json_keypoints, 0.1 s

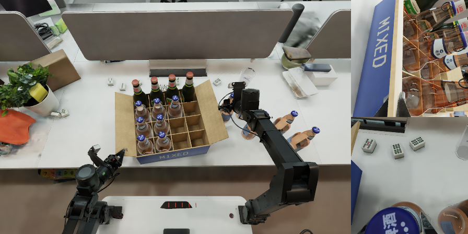R 482 -260 170, 75 12 -65, 15 -99 0, 41. L 235 226 154, 84 -40 -37, 9 -56 82, 4. Camera -8 2 896, 48 0 -87, 0 -100 0
{"right": {"points": [392.3, -273.9, 248.7, 477.3, -229.6, 170.3, 486.6, -290.1, 170.2]}, "left": {"points": [133.8, 273.9, 198.6, 235.6, 219.2, 164.1, 233.4, 232.8, 144.4]}}

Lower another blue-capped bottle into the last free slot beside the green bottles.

{"right": {"points": [392.6, -273.5, 264.9, 485.3, -249.8, 191.8, 488.2, -269.6, 191.8]}, "left": {"points": [133.8, 273.9, 198.6, 235.4, 220.3, 162.4, 233.5, 231.6, 146.0]}}
